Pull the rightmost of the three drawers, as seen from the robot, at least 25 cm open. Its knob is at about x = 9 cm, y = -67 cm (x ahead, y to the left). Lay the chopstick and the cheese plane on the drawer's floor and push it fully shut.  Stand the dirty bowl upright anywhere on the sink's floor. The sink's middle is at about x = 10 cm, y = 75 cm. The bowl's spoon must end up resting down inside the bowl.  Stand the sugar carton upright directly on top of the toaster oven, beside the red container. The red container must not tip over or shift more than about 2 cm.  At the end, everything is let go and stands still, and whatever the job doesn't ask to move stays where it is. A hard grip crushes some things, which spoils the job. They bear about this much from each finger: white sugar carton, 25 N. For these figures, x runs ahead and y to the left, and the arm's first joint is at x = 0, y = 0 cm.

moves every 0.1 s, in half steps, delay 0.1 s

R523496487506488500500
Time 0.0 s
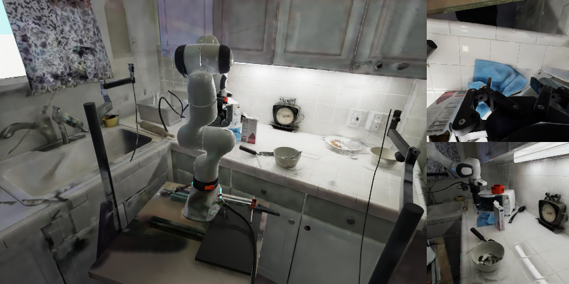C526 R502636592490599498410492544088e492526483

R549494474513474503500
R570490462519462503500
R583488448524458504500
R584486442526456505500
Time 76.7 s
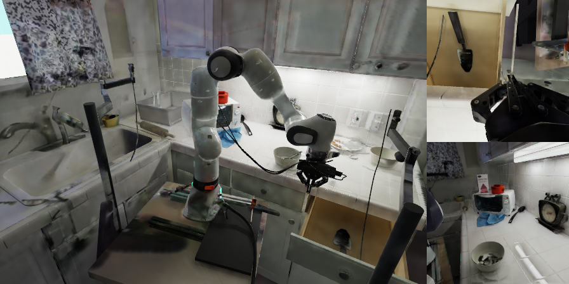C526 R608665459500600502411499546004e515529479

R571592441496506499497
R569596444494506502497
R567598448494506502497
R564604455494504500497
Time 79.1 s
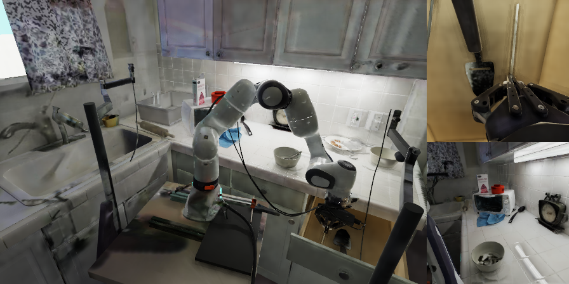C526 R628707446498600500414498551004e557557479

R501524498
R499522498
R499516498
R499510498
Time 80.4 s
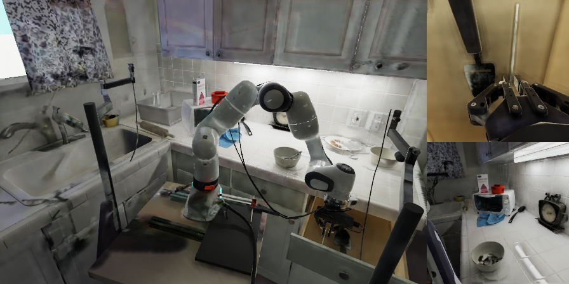C526 R628710445500600501414499551020e557558477

R486408481506512498500
R474376459515524496500
R455356444524536496500
R438362434529542494500
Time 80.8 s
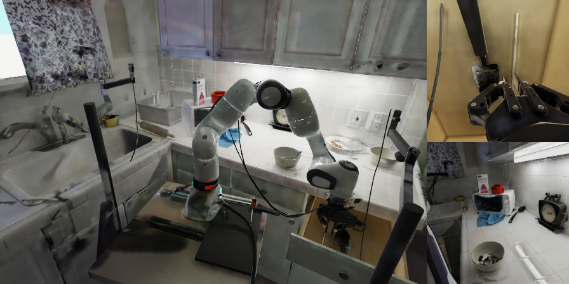C526 R628698439503600506421499561020e552552473

R429378430531544493500
R426400435531542493500
R428416441531542493500
R433428446531542493500
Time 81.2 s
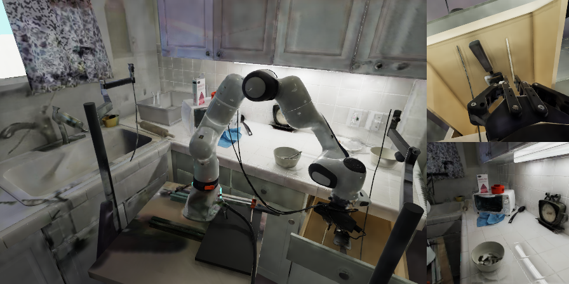C526 R621684425511598518437492577020e542544466

R438434447531542493500
R452450470524528496500
R454454467524528496500
R453454465526530495500
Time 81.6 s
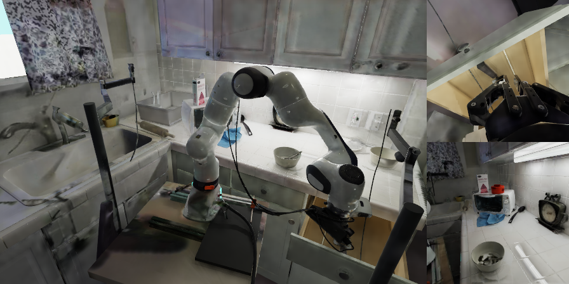C526 R615679417517595526450486585020e537542462

R450454454529536492500
R444454441531540492500
R445460434530542490480
R448466433530542490480
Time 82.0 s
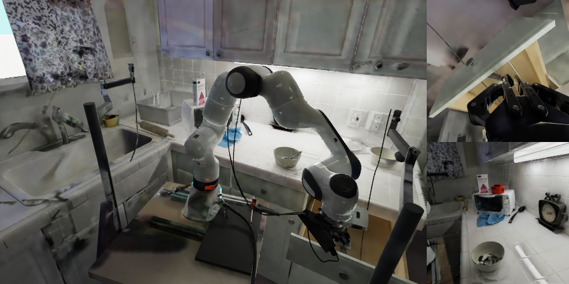C526 R607675406529589534470474592013e533541457

R456484437530542490482
R461500440530540490492
R471526446531540492500
R476548451531540492500
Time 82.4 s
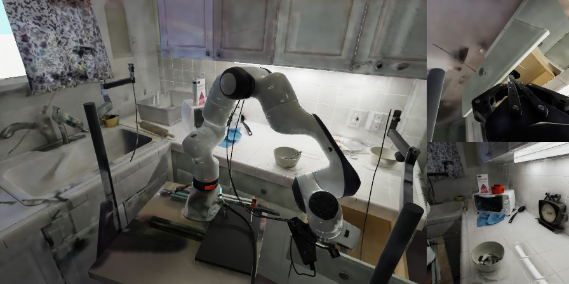C526 R601676396542582538490463592000e532543450

R486566456531540492500
R494576462531540492500
R502580468531540493500
R509582471531540493500
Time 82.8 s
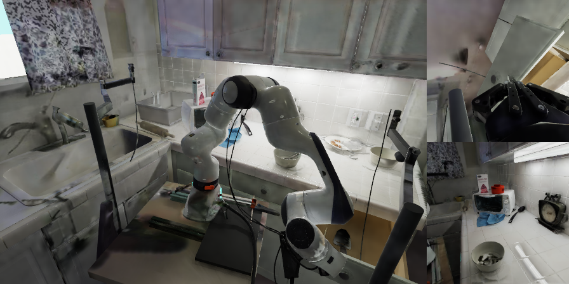C526 R598687390554575538509450586000e535551442

R515582477533540491500
R517580481533542491500
R522580488533542491500
R527580493535542492500
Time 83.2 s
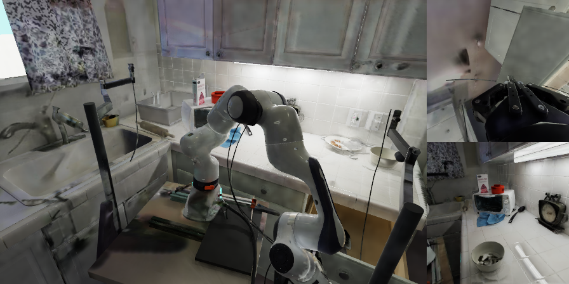C526 R600701388566567534524438575000e538560434

R537568513531536493500
R546558531529530494500
R547532541520520497500
R543510544514510498500
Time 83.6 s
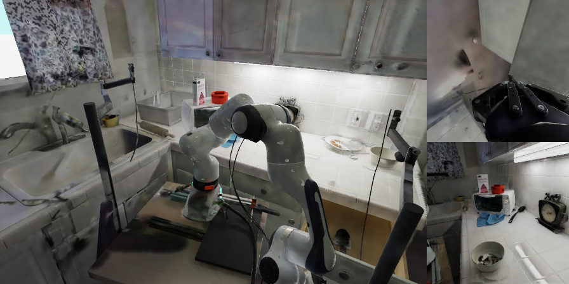C526 R605710392573561532531430564000e541567430

R544494554512504499500
R547490564512502499500
R546490577513500501500
R548492591515498500500
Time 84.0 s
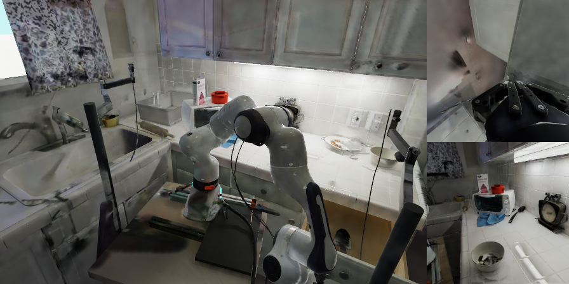C526 R611711398574558533530427561000e543569431

R554492607518496499500
R558492613520494497500
R559490616520494497500
R559490616522494496500
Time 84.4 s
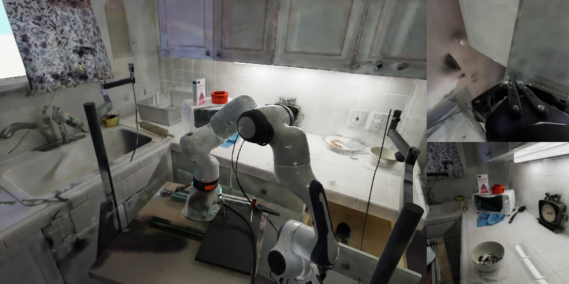C526 R618711410575554537527423557000e545569433

R556490611522494496500
R555490609522494496500
R555490609521494494500
R553490608521494494500
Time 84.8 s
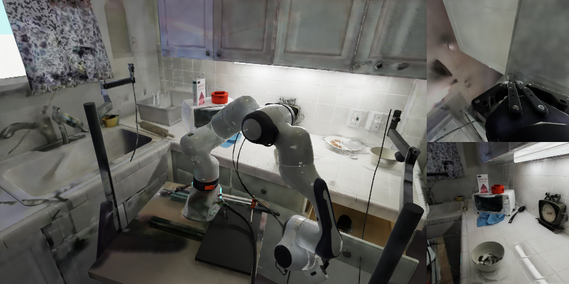C526 R626711422576550542524419553000e548570435

R553490610521494494500
R556490611521494494500
R555490609521492494500
R556490611523492494500
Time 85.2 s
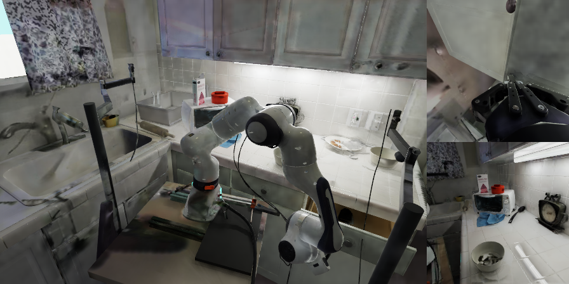C526 R633711435577544546521415548000e551572437

R557490611523490494500
R555492609523492494500
R557492609518492497500
R557492609514494498500
